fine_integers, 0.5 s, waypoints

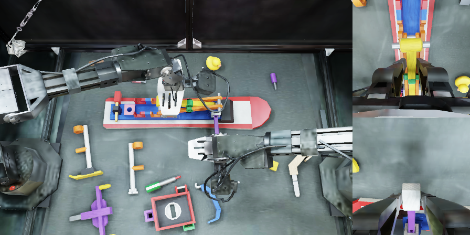R 85 -84 51, 25 -5 -97, -3 100 -7, 24. L 197 44 93, 1 -8 -100, 100 1 1, 15. Camera -127 -7 849, 35 5 -94, 3 -100 -4
8517,-8386,5110,-606,28913,-880,2353,19697,4410,9275,21677,21885,-808,1531

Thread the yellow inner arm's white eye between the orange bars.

10008,-8443,5115,-490,28926,-899,1792,19789,4737,9635,21696,21892,-784,1052
